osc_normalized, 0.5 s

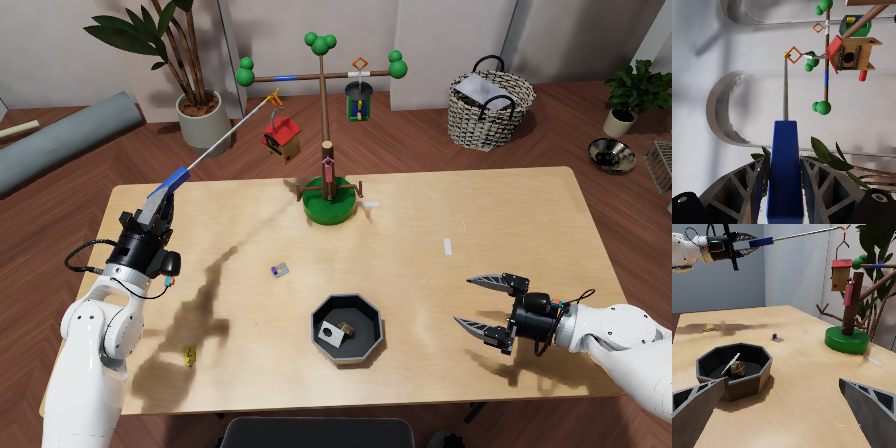R 409 -241 150, 38 90 -22, 92 -39 0, 80. L 551 299 290, 95 -26 15, 14 -5 -99, 22. Camera 5 -15 974, 57 1 -82, 1 -100 -1

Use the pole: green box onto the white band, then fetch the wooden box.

[0.000, 0.000, 0.000, 0.000, 0.000, 0.000, -0.99, -0.175, 0.244, 0.014, 0.033, -0.026, -0.415, 1.00]
